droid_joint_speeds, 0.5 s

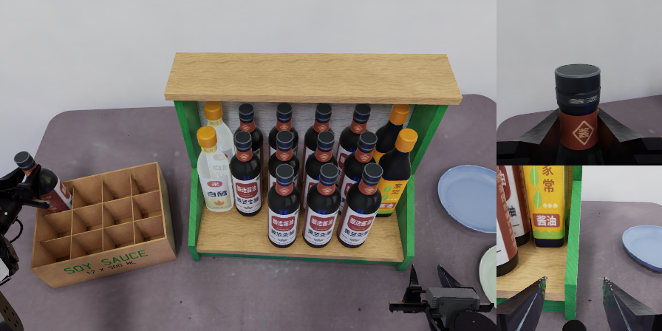R joints 3 31 6 12 4 0, 275 -297 136, 97 -1 -26, -1 -100 0, 46. L joints 40 110 62 50 51 -1, 470 517 214, 98 -19 -1, -19 -98 -1, 27. Camera -21 3 871, 60 5 -80, 2 -100 -5

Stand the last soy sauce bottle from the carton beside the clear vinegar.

[0.00, 0.00, 0.00, 0.00, 0.00, 0.00, 0.47, 0.01, 0.01, 0.00, 0.02, 0.04, -0.04, 0.46]
